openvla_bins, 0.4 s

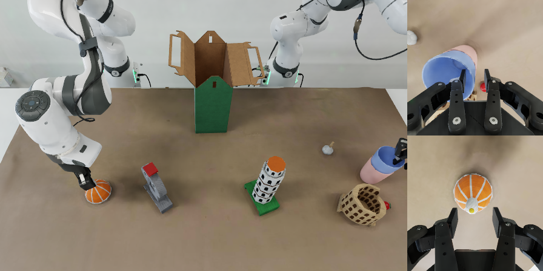R -350 133 833, -1 57 82, 48 72 -50, 51. L 634 89 871, -13 53 84, 90 42 -13, 34. Camera 878, 2 -58 -81

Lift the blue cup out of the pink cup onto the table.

128 128 128 128 128 128 145 128 128 128 128 128 128 91
